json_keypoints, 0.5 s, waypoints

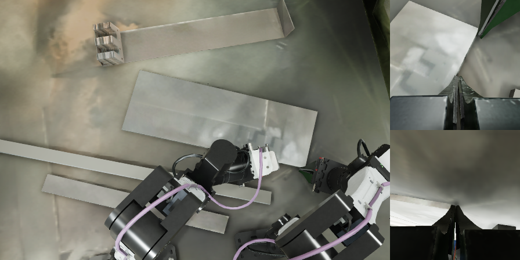R 154 -270 11, 28 16 -95, -87 46 -18, 1. L 189 -178 19, 11 -93 -35, -99 -9 -8, 1. Camera 18 25 1027, 27 -4 -96, -15 -99 0
{"right": {"points": [119.5, -289.6, 124.9, 162.5, -275.0, 13.3, 144.6, -265.4, 9.6]}, "left": {"points": [175.5, -65.8, 60.1, 178.4, -178.5, 17.7, 199.2, -176.7, 19.4]}}

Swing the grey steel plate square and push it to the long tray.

{"right": {"points": [135.2, -283.4, 122.8, 175.4, -267.5, 10.3, 156.1, -257.8, 6.9]}, "left": {"points": [180.9, -75.6, 60.4, 187.2, -188.5, 18.7, 208.4, -185.8, 20.2]}}
